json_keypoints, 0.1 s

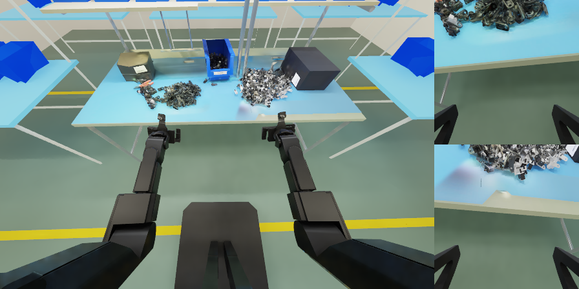R 607 -276 108, 84 -10 -53, -1 -98 17, 100. L 601 282 99, 82 10 -56, 1 -99 -16, 99. Base. Camera 217 26 619, 50 0 -87, -1 -100 0
{"right": {"points": [506.1, -263.2, 171.8, 607.8, -216.8, 97.7, 606.2, -334.5, 118.3]}, "left": {"points": [503.0, 270.0, 166.7, 602.1, 223.1, 89.7, 600.7, 340.6, 108.3]}, "base": [0.0, 0.0, 0.000]}

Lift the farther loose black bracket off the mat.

{"right": {"points": [506.0, -263.2, 171.6, 607.6, -216.9, 97.5, 606.0, -334.5, 118.0]}, "left": {"points": [503.0, 270.1, 166.5, 602.1, 223.3, 89.6, 600.6, 340.7, 108.1]}, "base": [10.0, -2.4, 0.003]}
